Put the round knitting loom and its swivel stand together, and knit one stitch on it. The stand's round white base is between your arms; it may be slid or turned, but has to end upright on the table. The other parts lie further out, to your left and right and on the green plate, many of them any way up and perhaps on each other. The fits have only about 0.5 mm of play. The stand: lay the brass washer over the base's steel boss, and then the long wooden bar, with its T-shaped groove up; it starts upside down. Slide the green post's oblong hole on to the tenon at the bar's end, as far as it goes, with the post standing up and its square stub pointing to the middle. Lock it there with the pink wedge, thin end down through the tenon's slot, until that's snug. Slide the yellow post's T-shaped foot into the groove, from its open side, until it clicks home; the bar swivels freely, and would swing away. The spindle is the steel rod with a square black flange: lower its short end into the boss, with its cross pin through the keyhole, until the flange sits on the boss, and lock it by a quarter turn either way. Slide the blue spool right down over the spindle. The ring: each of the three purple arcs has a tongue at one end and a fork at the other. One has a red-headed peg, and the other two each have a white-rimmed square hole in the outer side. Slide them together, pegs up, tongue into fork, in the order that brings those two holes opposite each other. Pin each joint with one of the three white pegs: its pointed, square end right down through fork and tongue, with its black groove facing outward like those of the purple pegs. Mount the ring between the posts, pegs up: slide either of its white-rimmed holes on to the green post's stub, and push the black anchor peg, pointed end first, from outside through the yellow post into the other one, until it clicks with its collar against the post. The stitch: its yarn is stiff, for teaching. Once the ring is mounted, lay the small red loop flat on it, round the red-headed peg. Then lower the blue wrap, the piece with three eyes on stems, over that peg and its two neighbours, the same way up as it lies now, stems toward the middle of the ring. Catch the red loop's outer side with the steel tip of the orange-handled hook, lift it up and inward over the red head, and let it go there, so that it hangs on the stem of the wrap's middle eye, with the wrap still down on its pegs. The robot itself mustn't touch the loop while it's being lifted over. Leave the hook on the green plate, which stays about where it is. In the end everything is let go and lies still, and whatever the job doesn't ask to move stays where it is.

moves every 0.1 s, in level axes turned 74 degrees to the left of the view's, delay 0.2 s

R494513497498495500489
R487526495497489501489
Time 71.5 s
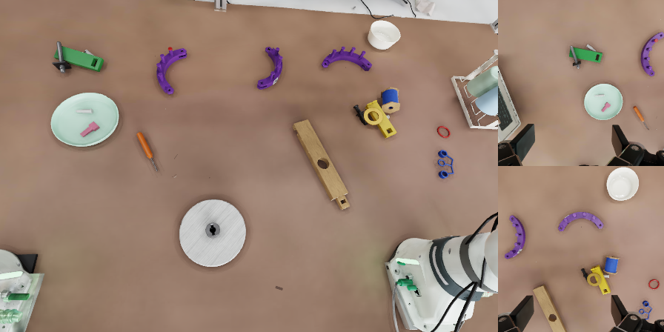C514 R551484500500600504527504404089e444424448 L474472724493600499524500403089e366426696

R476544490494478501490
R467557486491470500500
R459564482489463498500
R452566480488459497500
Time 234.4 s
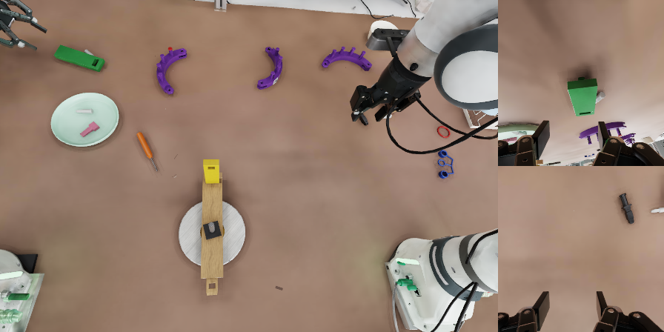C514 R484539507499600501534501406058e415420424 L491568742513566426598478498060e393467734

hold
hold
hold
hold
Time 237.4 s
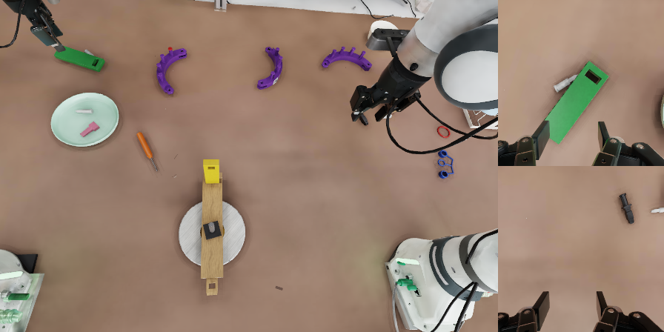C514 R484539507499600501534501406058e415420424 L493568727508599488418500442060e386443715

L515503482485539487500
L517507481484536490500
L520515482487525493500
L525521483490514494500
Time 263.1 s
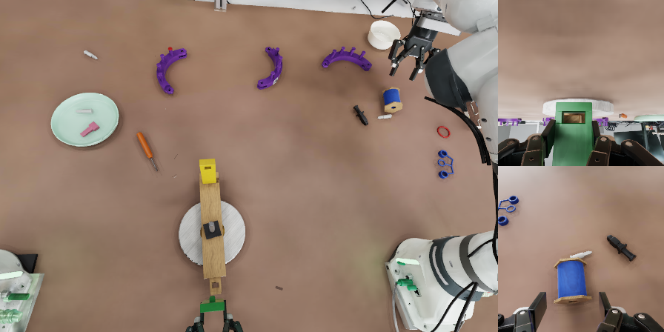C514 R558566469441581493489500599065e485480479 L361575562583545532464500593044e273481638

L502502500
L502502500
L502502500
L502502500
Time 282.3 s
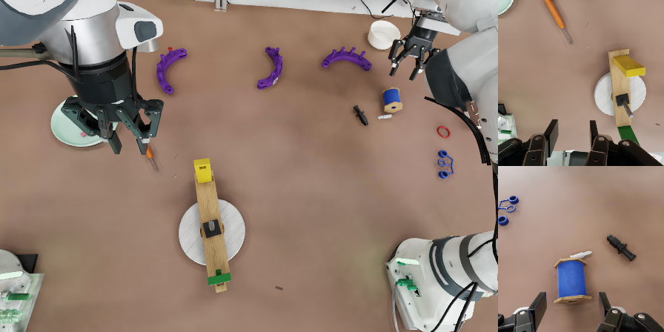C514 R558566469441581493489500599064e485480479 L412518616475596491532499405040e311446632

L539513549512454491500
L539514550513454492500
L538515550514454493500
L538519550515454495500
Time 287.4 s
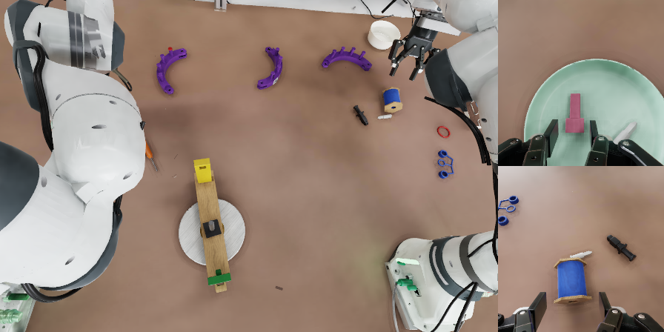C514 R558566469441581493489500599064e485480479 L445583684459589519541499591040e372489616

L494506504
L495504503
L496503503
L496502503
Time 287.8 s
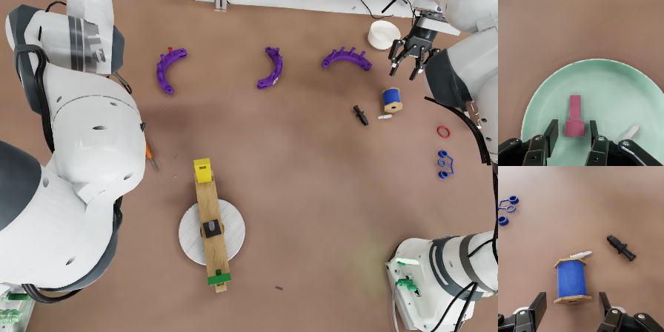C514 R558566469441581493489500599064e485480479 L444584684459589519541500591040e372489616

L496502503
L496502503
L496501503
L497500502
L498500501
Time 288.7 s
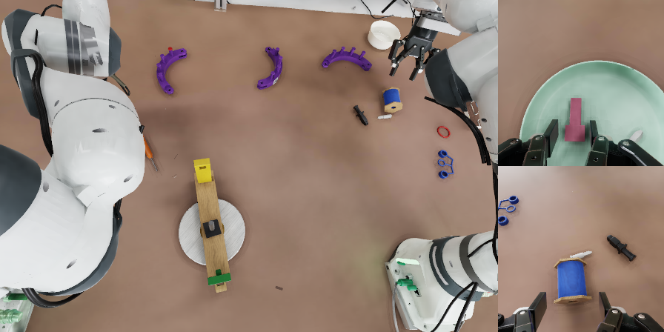C514 R558566469441581493489500599064e485480479 L443585685460590518539500592040e371489616

L501499503
L501499502
L501499502
L501499502
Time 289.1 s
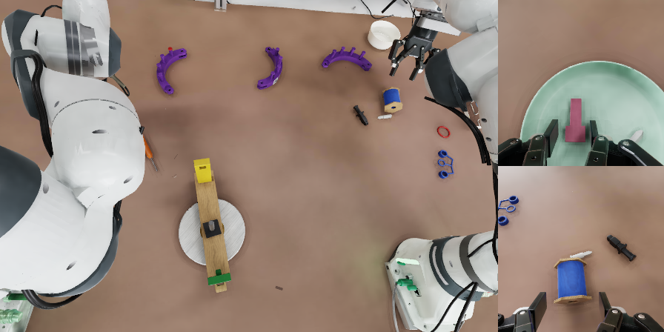C514 R558566469441581493489500599064e485480479 L443585685460590518540500592040e371489616

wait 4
L500501501500500501460
L500501501500500501460
L500501500500500501461
L500500500500500501476
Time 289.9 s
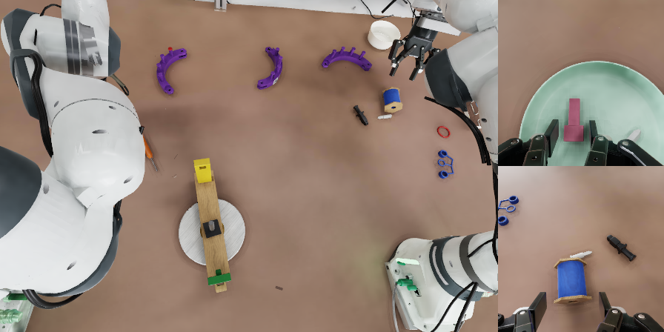C514 R558566469441581493489500599064e485480479 L443585685460590518540499591032e371489616

L500500499500500501477
L500500499500500501477
L500500499500500501477
hold
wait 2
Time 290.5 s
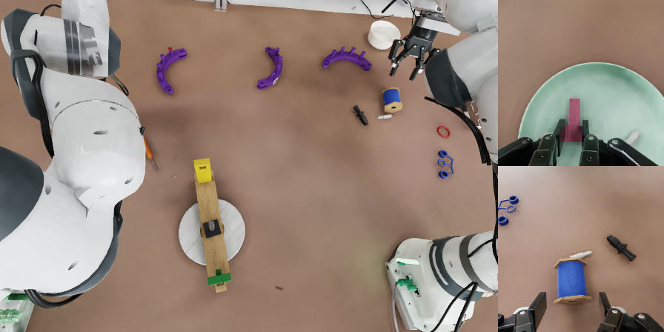C514 R558566469441581493489500599064e485480479 L443585685460590518540500591023e371490616

hold
hold
hold
hold
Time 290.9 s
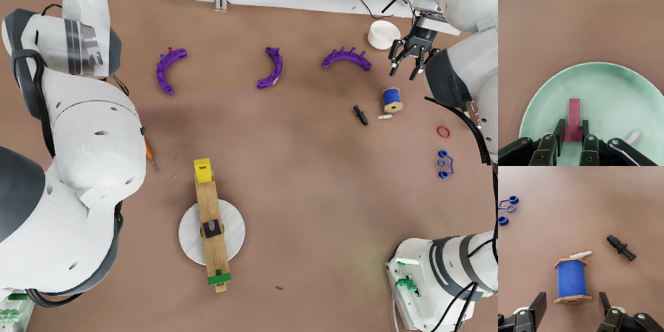C514 R558566469441581493489500599064e485480479 L443585685459590518540500591023e371490616

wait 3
L500484500
L500467500
L499442495499505498490
L497422490499511497490
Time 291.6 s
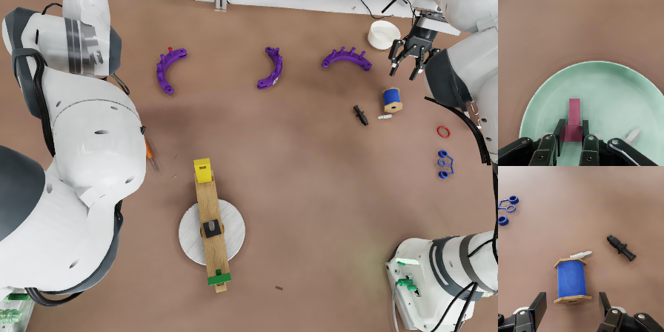C514 R558566469441581493489500599064e485480479 L444584685460590518540500592023e371489615

L492411477497521495490
L485409467494529494490
L476415457490536493490e417433496
L470422454488540493490e409431504
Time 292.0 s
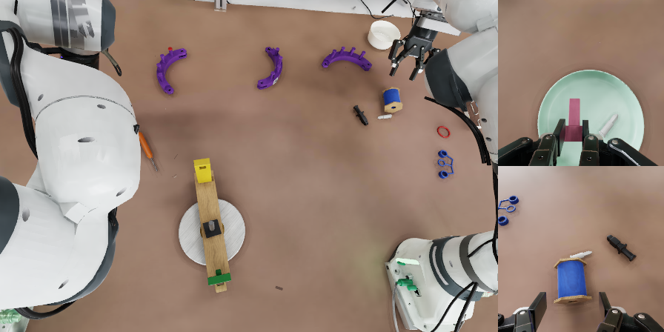C514 R558566469441581493489500599064e485480479 L448563683466591524553497585023e364485614

L467433454486542494490
L468444456485543495490
L469455459484544497490
L470462462484544499490
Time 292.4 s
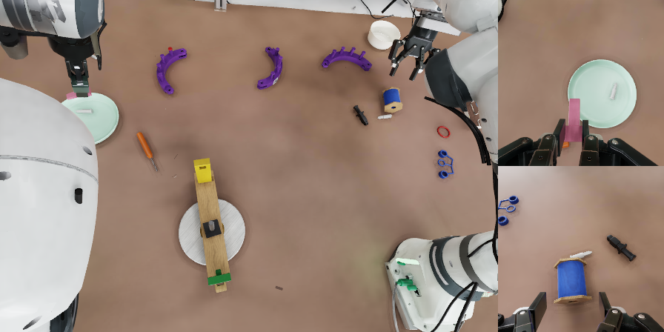C514 R558566469441581493489500599064e485480479 L443536666486595526583497556023e340473612

L471469463484544501490
L472473463485544502490
L472478463485544504490
L472482463485544506490e468444552
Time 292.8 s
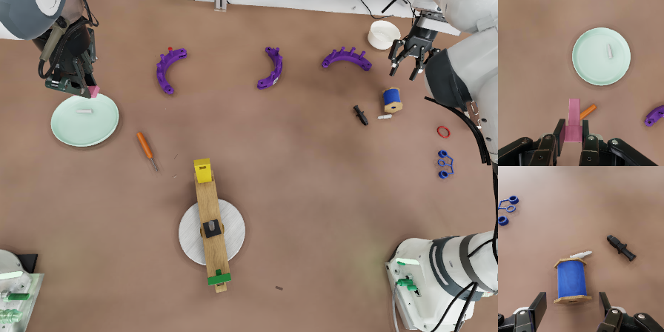C514 R558566469441581493489500599064e485480479 L436520650500599515599498511023e319463617

L470486463485544508490e478442554
L469489462485544511490
L469493462486544513490
L469494462487545515490
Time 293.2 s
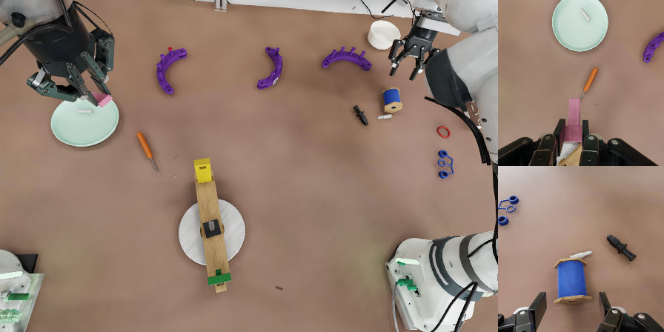C514 R558566469441581493489500599064e485480479 L428511636504600502594497465023e307455626

L470494461489545516490
L471494460490545517490
L471495460491545518490e536447551
L471497460492546519490e545448550
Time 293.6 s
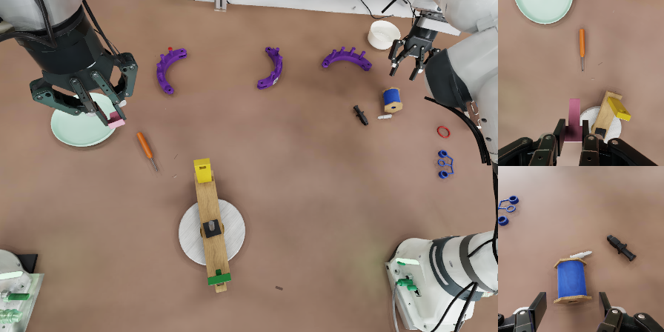C514 R558566469441581493489500599064e485480479 L418507622493599492568499426023e305445637

L471500459494546520490
L471502458495546520490
L481502470497533516490
L490501483497520512490
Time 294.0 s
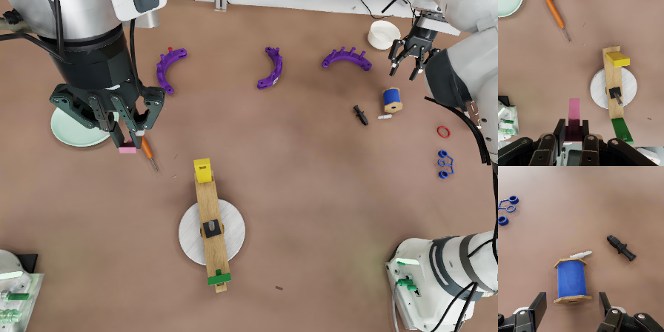C514 R558566469441581493489500599064e485480479 L409505610476597494527501404023e310436645

L499500496498509508490
L502501504499505506490
L503503505500503504490
L502505505500502504490
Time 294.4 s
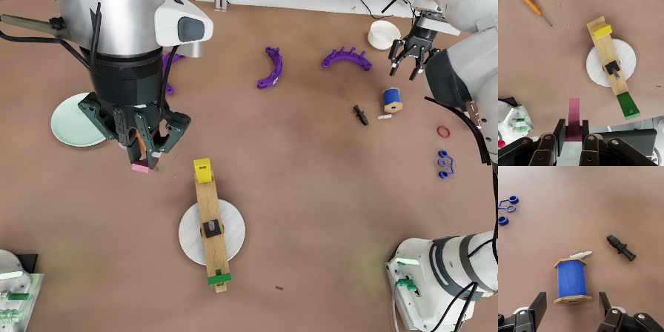C514 R558566469441581493489500599064e485480479 L404504603467594498507500400023e318430650

L501504502500502503490
L501503500499501503490
L502502499
L502501499
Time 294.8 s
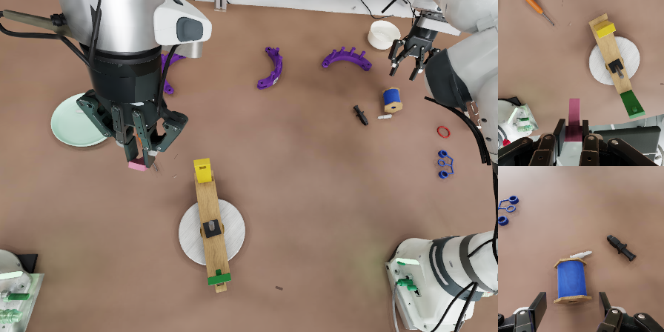C514 R558566469441581493489500599064e485480479 L405505605465594500505501400023e320429652

L502501499
L502501499
L501501499
hold
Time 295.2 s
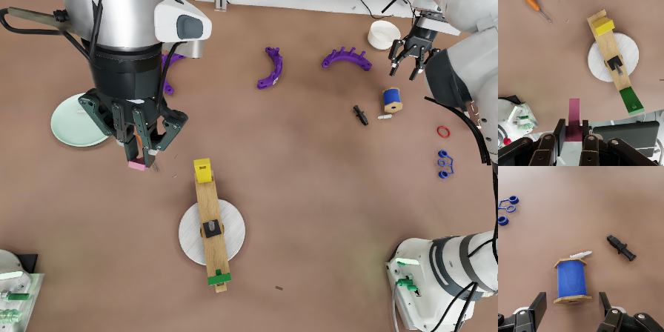C514 R558566469441581493489500599064e485480479 L405505605462593498504500400023e323428654

hold
L490501487502513503490
L480502475502526507490
L472502466502537511490
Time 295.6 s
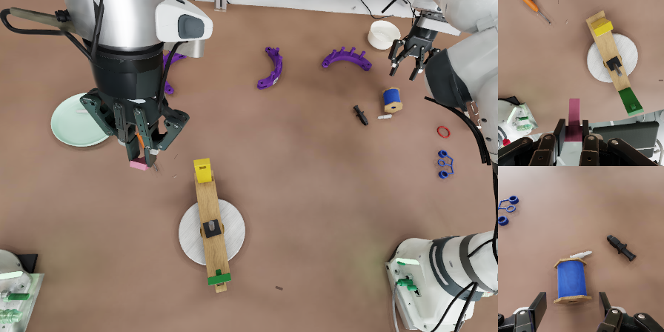C514 R558566469441581493489500599064e485480479 L405505604463593499503500400023e324427654

L476497472500530511490
L476493473499532514490
L476493475500536515490
L472499473503542516490
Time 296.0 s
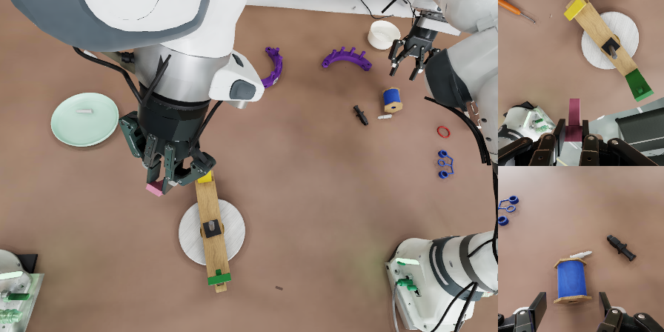C514 R558566469441581493489500599064e485480479 L398508594460590515473505404023e331427653

L470506470507545514490
L471515469511547512490
L474524469515548509490
L477531468517548507490
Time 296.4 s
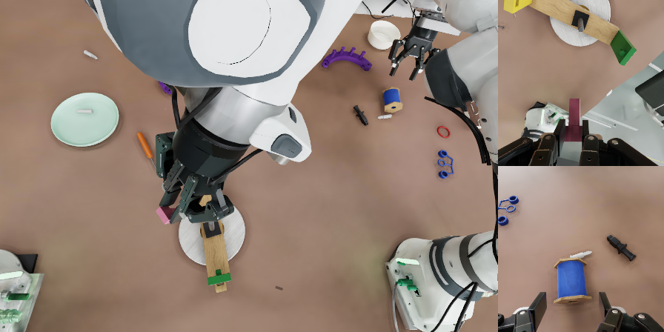C514 R558566469441581493489500599064e485480479 L388505585456584531438496422023e338431647

L478535468518548505490
L479534469519548505490
L479534471519547504490
L479533472519546503490
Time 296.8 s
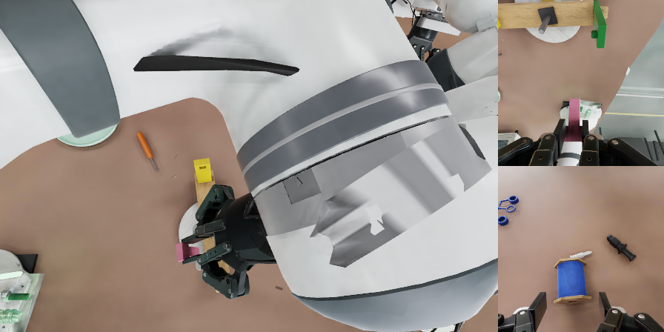C514 R558566469441581493489500599064e485480479 L378511575474577558408499460023e334442631

L479536473518546501490
L478538475518546500490
L478543476518546498490
L479548477517546496490
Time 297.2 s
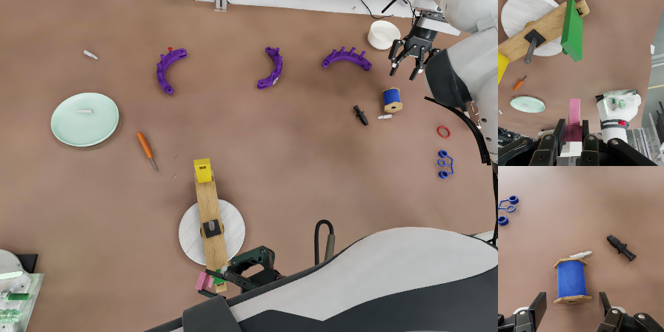C514 R558566469441581493489500599064e485480479 L370520566505567574400500507023e326455621

L482556480517546494490
L484562486517546493490
L489572494517545491490
L493578501516544490490
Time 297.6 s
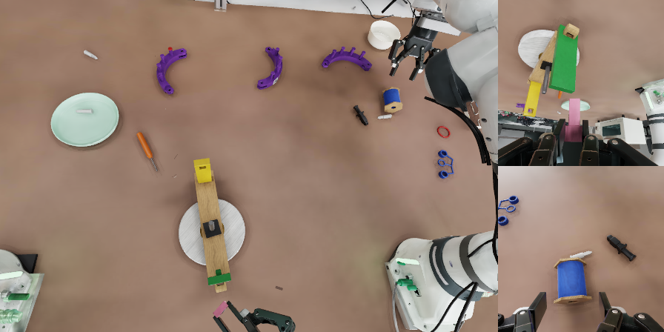C514 R558566469441581493489500599064e485480479 L362533557545556570415502553023e311464619

L509574513514535491490
L523567523512527492490
L539547530509515495490
L548531532506506497490
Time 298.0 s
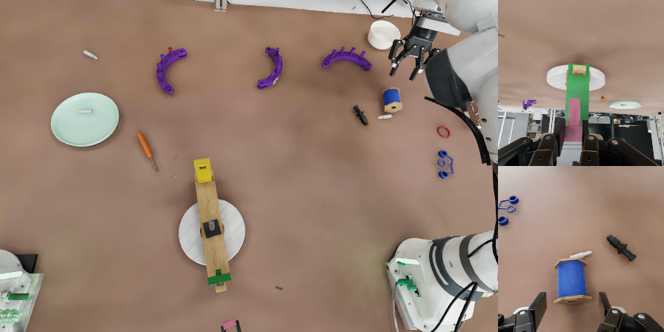C514 R558566469441581493489500599064e485480479 L356555552577543547446503584023e296467624

L540514526504501498490
L529504519503499499490
L517500514
L511499512
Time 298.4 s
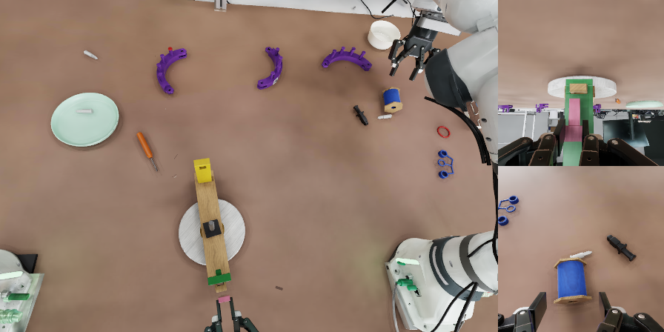C514 R558566469441581493489500599064e485480479 L364565557582539541455500589023e293468626

L509500512
L509500513
L509500512
L507500509
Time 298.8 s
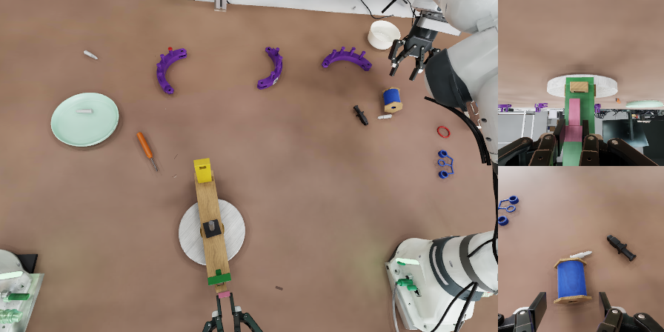C514 R558566469441581493489500599064e485480479 L366565558582539542455500589023e293468626

L503499505
L500498502
L498498500
L498499499
